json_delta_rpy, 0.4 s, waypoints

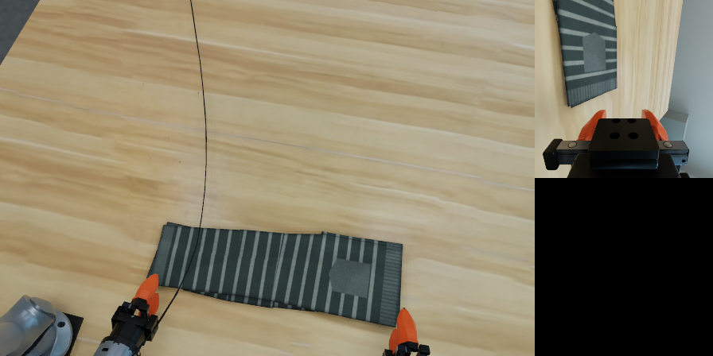R 138 -206 140, 84 4 -53, 53 2 85, 45. L 119 219 86, 85 -4 -53, 53 -2 85, 45. Camera 28 -7 918, 38 8 -92, 20 -98 0

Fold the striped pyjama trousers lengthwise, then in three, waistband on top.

{"right": {"position": {"x": 5.7, "y": -5.1, "z": 16.0}, "rotation": {"roll": 0.1, "pitch": -0.1, "yaw": 0.1}, "grip": 0.50}, "left": {"position": {"x": -2.9, "y": 0.1, "z": 5.6}, "rotation": {"roll": -0.1, "pitch": 0.1, "yaw": 0.0}, "grip": 0.50}}
